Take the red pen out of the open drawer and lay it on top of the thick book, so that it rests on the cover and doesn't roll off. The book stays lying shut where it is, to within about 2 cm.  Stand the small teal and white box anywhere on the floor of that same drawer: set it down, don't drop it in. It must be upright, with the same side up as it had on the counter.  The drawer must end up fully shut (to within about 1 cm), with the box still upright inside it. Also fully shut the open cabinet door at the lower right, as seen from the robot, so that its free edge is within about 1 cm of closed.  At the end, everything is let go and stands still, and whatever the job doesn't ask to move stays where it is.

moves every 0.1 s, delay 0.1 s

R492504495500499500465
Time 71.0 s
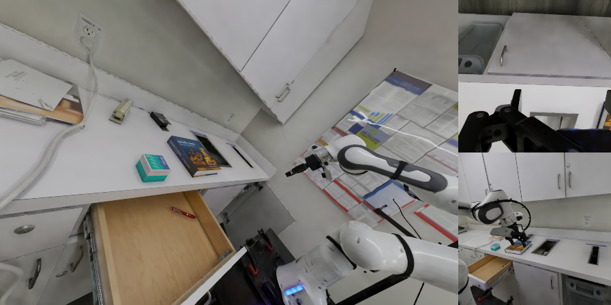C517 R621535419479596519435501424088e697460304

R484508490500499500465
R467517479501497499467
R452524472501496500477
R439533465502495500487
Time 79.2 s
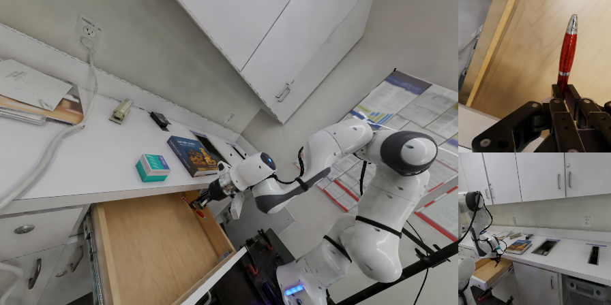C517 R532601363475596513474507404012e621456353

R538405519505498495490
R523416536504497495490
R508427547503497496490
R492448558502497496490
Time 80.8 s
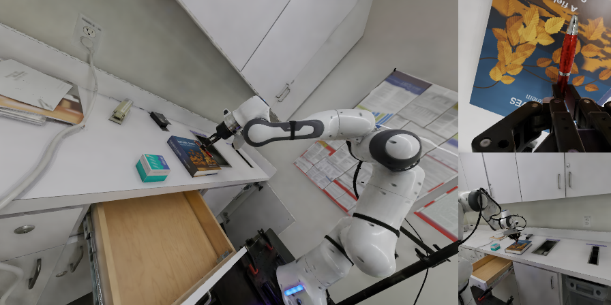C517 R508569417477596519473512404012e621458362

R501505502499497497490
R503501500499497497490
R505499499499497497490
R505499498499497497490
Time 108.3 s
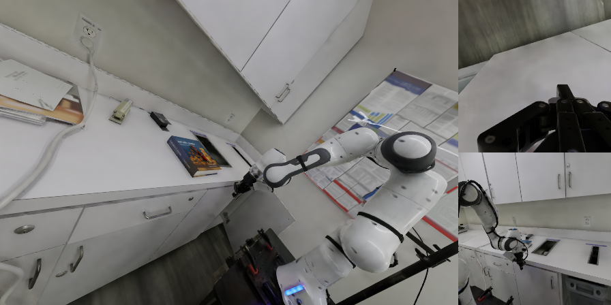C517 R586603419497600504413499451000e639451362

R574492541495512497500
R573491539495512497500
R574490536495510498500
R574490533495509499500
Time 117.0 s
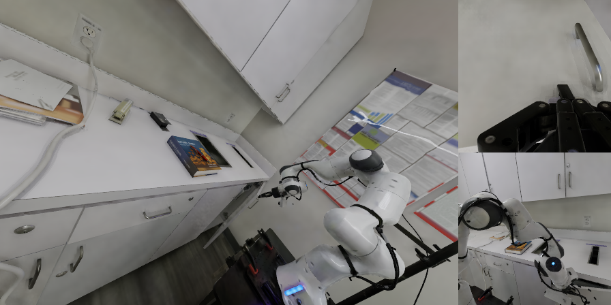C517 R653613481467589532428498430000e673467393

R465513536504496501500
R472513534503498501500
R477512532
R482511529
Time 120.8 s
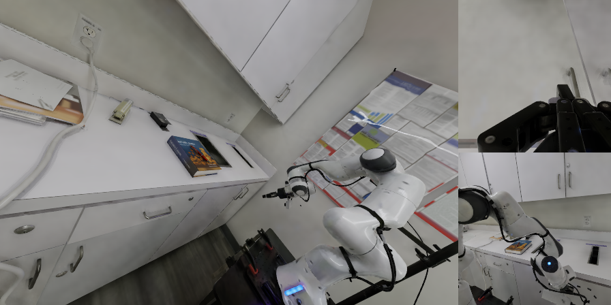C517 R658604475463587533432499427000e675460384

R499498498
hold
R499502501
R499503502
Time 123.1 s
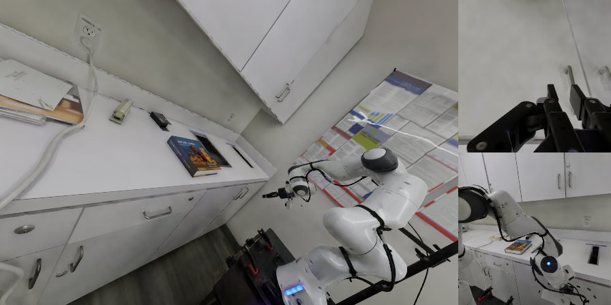C517 R658603474462586533432499426026e675459383

R501500499500500499540
R500500499500500499540
R500500499500500499539
R499500498500500500530
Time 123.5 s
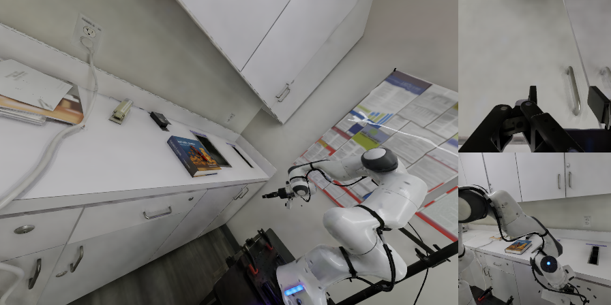C517 R659603474463587534432500426063e675459383

R499500498500499500520
R498500498500499500511
R499500498
hold
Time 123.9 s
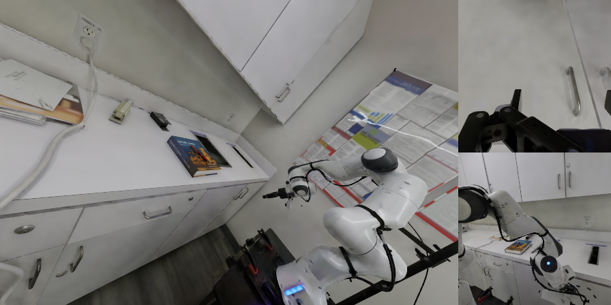C517 R659603474463587534433500426088e674459383

hold
hold
hold
hold
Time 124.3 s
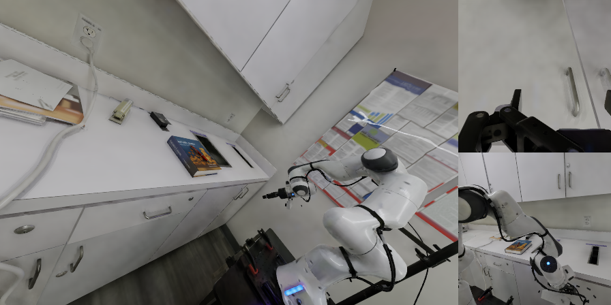C517 R659604474463587533433500426088e674459383

hold
hold
hold
hold
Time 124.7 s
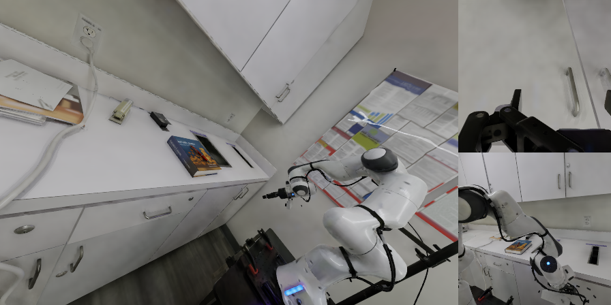C517 R659604474463587533433500426088e674459383

hold
hold
hold
hold
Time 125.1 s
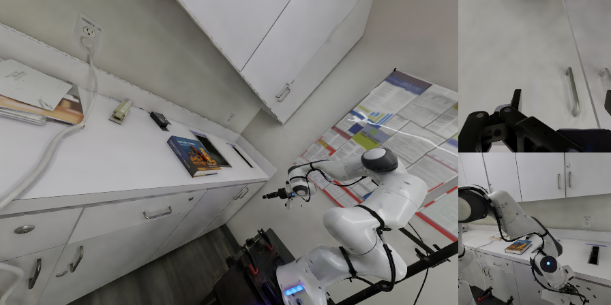C517 R659604474463587533433500426088e674459383

done
